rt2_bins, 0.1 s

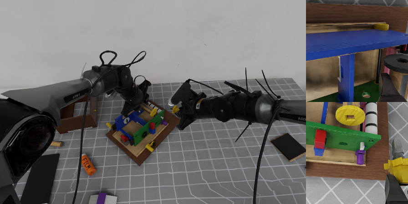R 378 -44 122, 51 38 -77, 75 -63 19, 17. L 422 88 111, 30 -28 -91, 68 -60 41, 19. Camera 11 38 597, 66 2 -75, 0 -100 -3

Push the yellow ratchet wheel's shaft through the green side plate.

0 124 133 126 131 127 128 255 128 128 128 128 128 128 255
